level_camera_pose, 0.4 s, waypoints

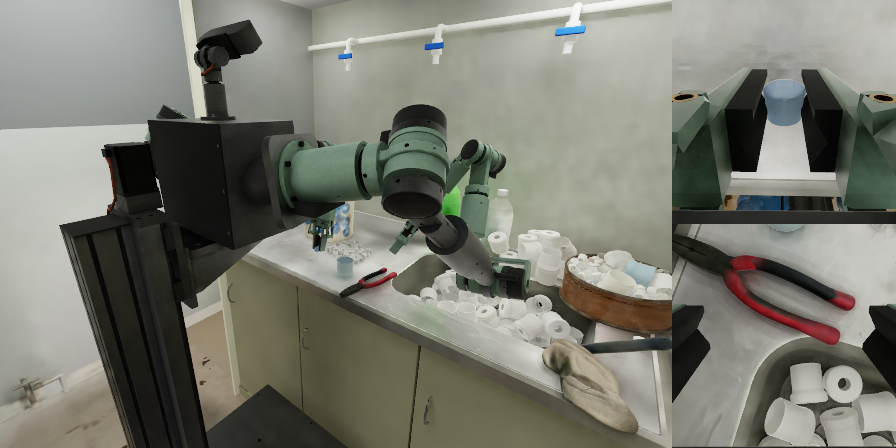R 177 391 881, -48 86 19, 39 1 92, 72. L -61 473 1067, -13 98 -17, 78 -1 -62, 17. Camera 658, 0 34 94, 100 0 0
R544598470452586519539501592072 L485618517487598483578499438017

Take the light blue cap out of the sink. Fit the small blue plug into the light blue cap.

L486617512511598484547481414001
